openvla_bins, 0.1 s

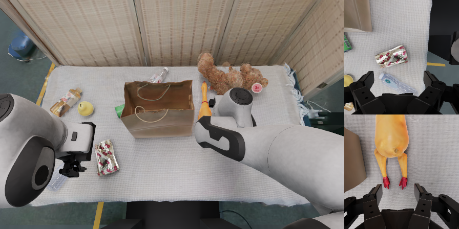R 182 74 844, -7 40 92, 100 6 5, 54. L -271 123 577, 1 39 92, 2 92 -39, 85. Camera 892, 0 -39 -92

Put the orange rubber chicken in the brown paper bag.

126 131 139 129 128 128 241 128 128 128 128 128 128 255
